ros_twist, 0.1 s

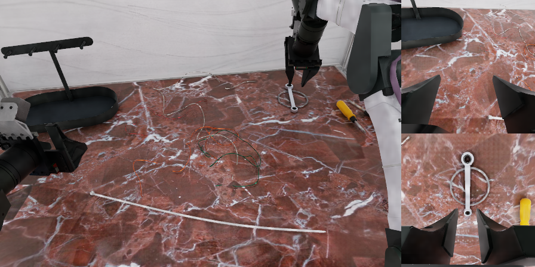R 554 -324 80, 42 -9 -90, -19 -98 1, 31. L 352 266 94, 93 -32 -15, -30 -94 16, 89. Camera -136 -1 522, 75 -5 -66, -10 -99 -4

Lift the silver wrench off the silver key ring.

right_twist: {linear: {x: 0.014, y: -0.008, z: -0.065}, angular: {x: -0.03, y: 0.03, z: -0.03}}
right_gripper: {position: 0.030}
left_twist: {linear: {x: 0.000, y: 0.000, z: 0.000}, angular: {x: 0.00, y: 0.00, z: 0.00}}
left_gripper: {position: 0.089}
